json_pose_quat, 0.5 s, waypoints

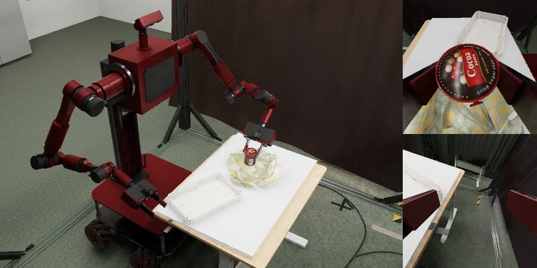R 389 -426 124, 93 0 -37, 11 -95 28, 92. L 547 135 143, -1 -77 -64, -100 0 1, 64. Camera 1205 -1304 1327, -46 69 -56, 83 56 0
{"right": {"position": [0.389, -0.426, 0.124], "rotation": [0.086, 0.818, 0.123, 0.555], "gripper": 0.092}, "left": {"position": [0.547, 0.135, 0.143], "rotation": [0.305, 0.642, -0.638, 0.298], "gripper": 0.064}}

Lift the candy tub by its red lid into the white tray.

{"left": {"position": [0.547, 0.135, 0.169], "rotation": [0.303, 0.642, -0.638, 0.298], "gripper": 0.024}}
